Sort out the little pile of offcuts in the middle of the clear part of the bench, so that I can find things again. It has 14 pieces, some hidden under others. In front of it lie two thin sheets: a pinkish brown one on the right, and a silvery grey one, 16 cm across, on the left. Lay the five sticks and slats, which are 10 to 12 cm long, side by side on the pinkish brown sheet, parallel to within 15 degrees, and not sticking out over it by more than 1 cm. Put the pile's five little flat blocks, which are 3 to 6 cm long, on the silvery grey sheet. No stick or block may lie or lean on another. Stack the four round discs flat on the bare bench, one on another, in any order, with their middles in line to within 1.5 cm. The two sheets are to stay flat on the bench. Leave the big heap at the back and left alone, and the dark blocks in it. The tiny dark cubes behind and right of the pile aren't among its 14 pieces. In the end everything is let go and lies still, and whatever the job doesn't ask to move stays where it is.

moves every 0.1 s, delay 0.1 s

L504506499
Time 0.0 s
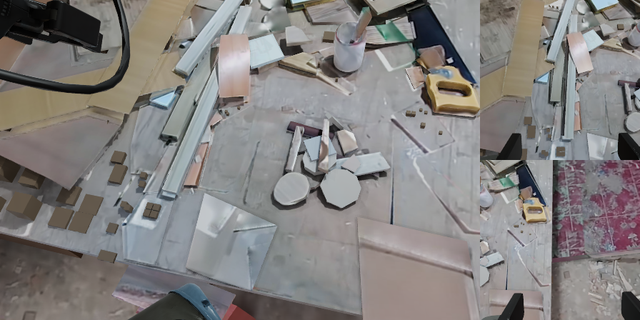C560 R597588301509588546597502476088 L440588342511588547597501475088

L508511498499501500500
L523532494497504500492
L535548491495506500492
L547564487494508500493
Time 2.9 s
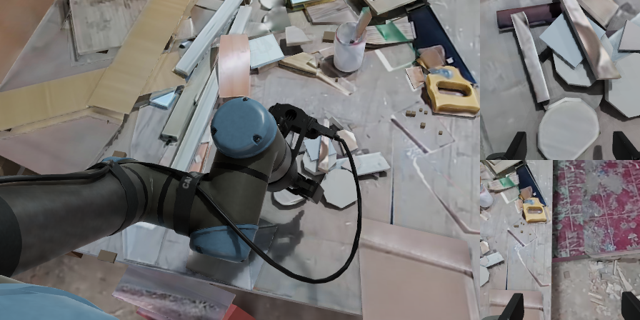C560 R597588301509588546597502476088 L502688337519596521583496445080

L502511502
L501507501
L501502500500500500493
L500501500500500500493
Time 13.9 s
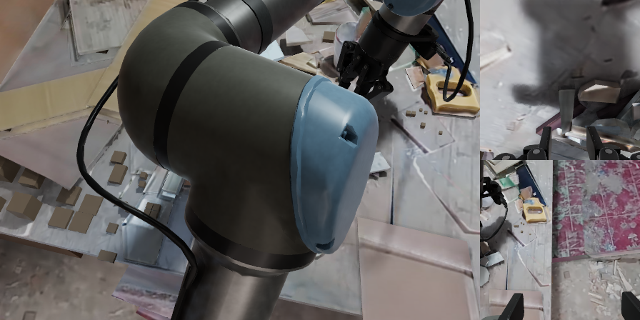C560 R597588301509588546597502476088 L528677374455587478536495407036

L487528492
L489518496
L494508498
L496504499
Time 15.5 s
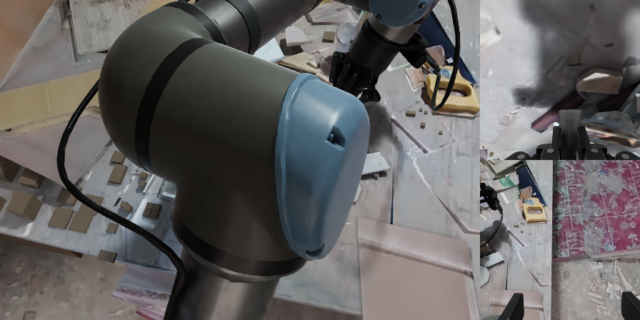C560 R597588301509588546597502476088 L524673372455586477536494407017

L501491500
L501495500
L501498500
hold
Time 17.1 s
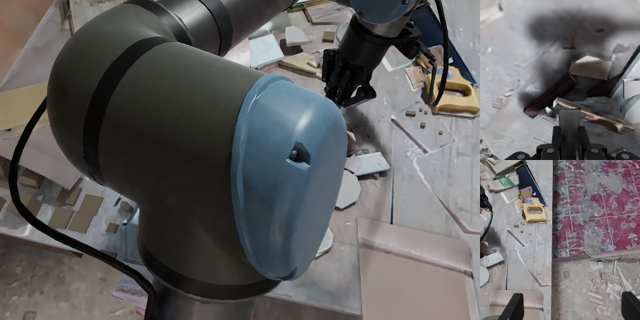C560 R597588301509588546597502476088 L519671366466591478547496412017

L446501443521465478490
L444501441525463480490
L444501442526463483490
L443506441528464487490
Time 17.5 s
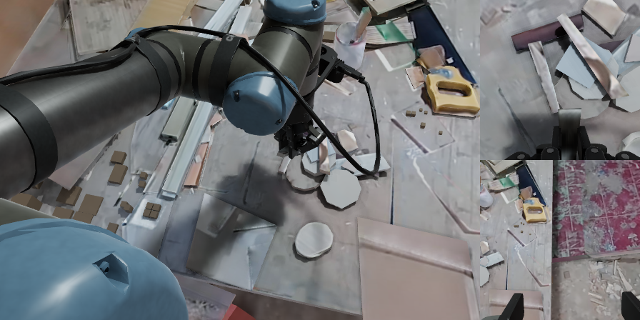C560 R597588301509588546597502476088 L499671345499600497580500440017

L442512442529464489490
L448525448527468493490
L454534456524471496490
L473538473514483499490
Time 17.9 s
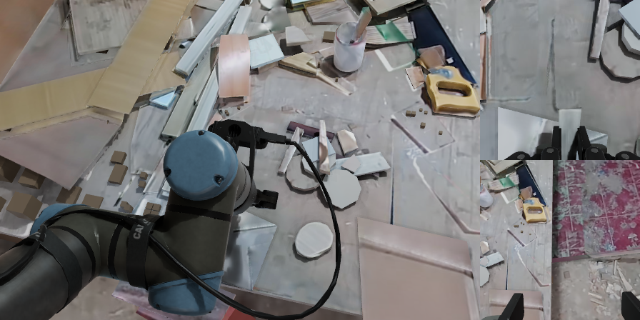C560 R597588301509588546597502476088 L479676325505594534598502479017

L485536485506491500490
L498527497
L498522498
L500512499
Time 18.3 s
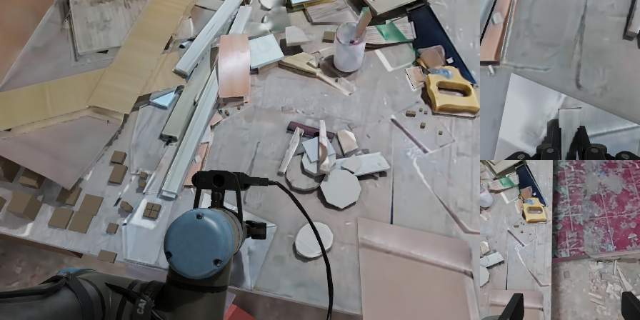C560 R597588301509588546597502476088 L474688320501591542600503491017

L499508498
L500503499500500500514
L499502499500500500507
L500502499500500500507
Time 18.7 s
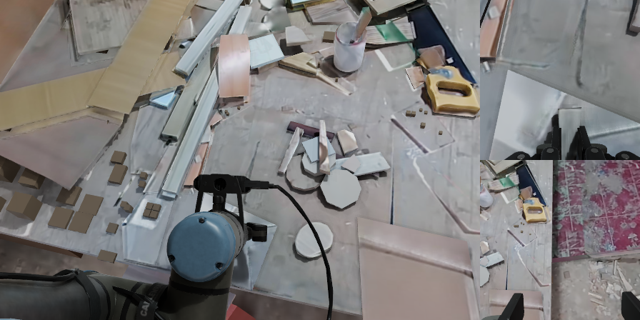C560 R597588301509588546597502476088 L474690320501591542600503491026

hold
hold
hold
hold
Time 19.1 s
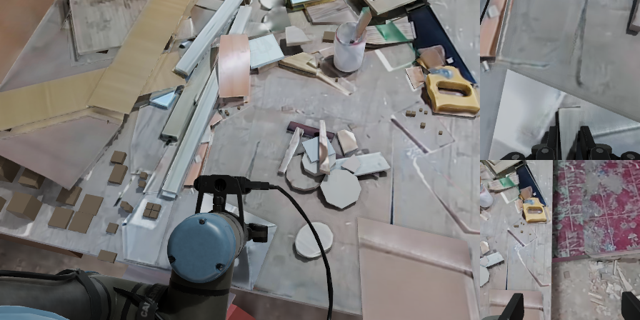C560 R597588301509588546597502476088 L474690320501591542600503491024

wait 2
L500495500
L500491500
L502471503
L505456505499500500500
L524441518494500500508
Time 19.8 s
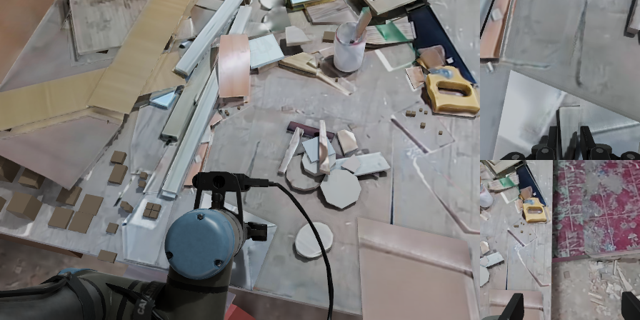C560 R597588301509588546597502476088 L474685320500591542600504491024

L541442528488500501508
L560457540483499502507
L565474543481499502500
L569492546479499502500
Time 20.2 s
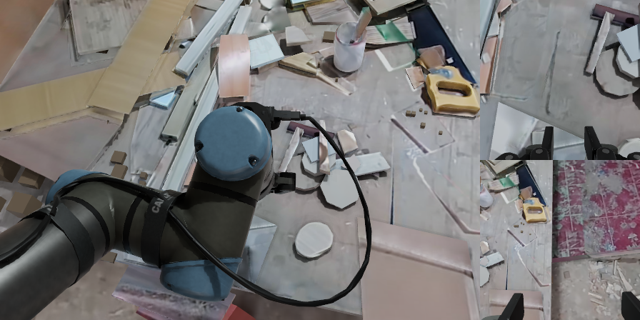C560 R597588301509588546597502476088 L489667330499596527600504491032

L569497546479499502500
L561501539482499502500
L552501533485500502500
L530500518491500501500
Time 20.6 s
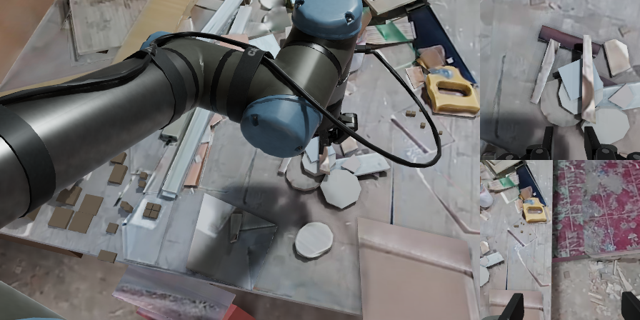C560 R597588301509588546597502476088 L515665347496600501600504492032

L515500509496500500500
L502500500
L502499501
hold
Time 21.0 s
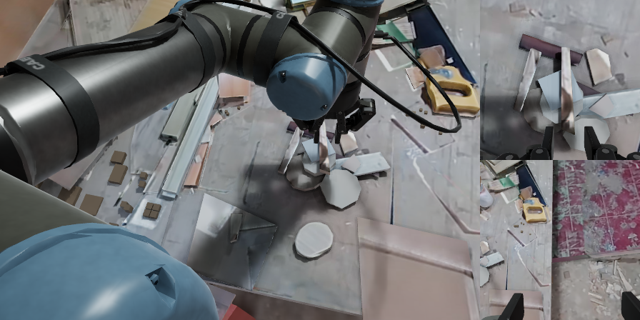C560 R597588301509588546597502476088 L518665349496600498600504492032

hold
L500502503499500498500
L499504507499500496500
L498516514499500492500
L497527517499500489500
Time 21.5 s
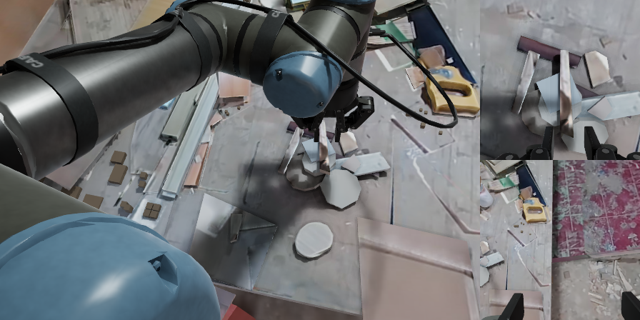C560 R597588301509588546597502476088 L518667352500600497600500492032

L498536512499500492500
L500537505500500496500
L501531499
L501524498
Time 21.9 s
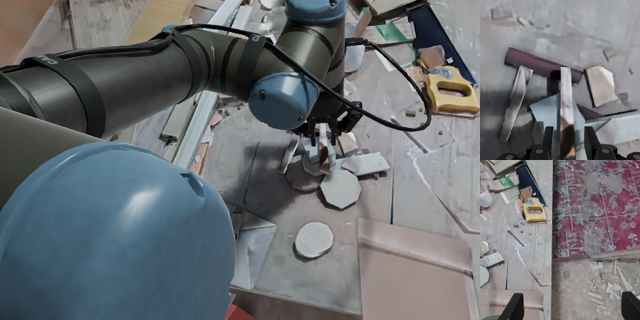C560 R597588301509588546597502476088 L518678355508600497599492492032

L501513499
L501508499
L501503499499500500493
L500502499499500500493
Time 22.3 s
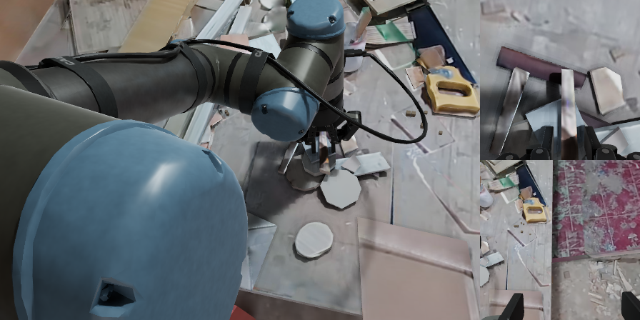C560 R597588301509588546597502476088 L518683355508600497599492492032

L500501499500500500475
L500500500500501500481
L500499500500501500482
L500498500500501500492
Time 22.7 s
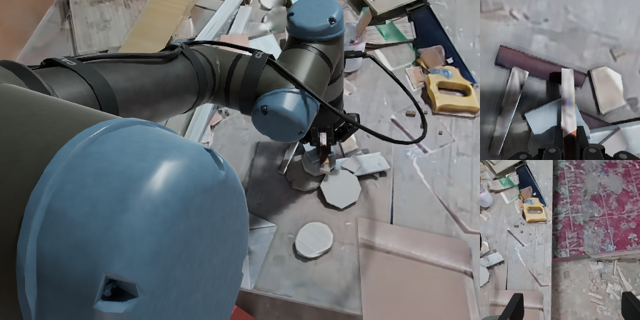C560 R597588301509588546597502476088 L518683354508600496599492492015

L500491500500500500492
L500482500500500500492
L500471500
L500466501
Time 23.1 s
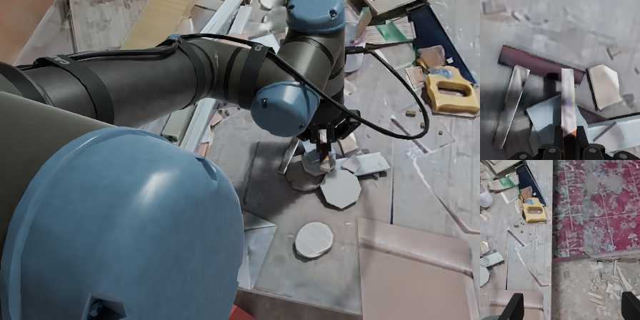C560 R597588301509588546597502476088 L518680354507600496599492492015

L500473501
L500483500
L500494500
L500496501
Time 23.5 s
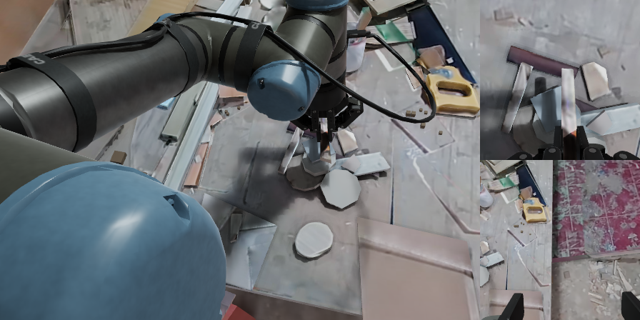C560 R597588301509588546597502476088 L518671354507600496599492492015

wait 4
L504499495
L509499489
L525500468501500501490
L538500452
